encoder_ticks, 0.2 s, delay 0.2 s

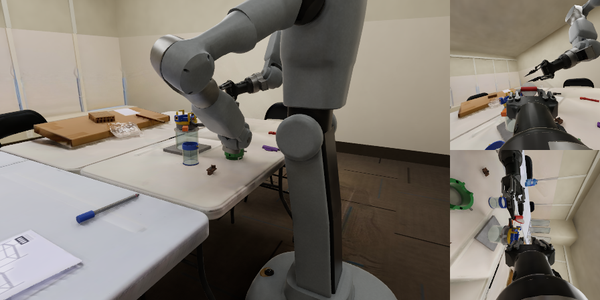R joints 41 50 -132 126 6 -28 48, 433 -45 229, 68 69 -25, 14 21 97, 24. L joints 32 -32 74 -112 -18 -34 -45, 381 7 192, 71 -69 12, -67 -72 -16, 56. Camera -246 975 371, 49 -82 -29, -86 -51 0
2516,2612,545,3486,2113,1728,2599,24,2406,1680,2886,778,1847,1663,1531,56

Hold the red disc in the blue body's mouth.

2525,2656,476,3462,2000,1662,2635,24,2408,1680,2885,778,1847,1664,1531,16
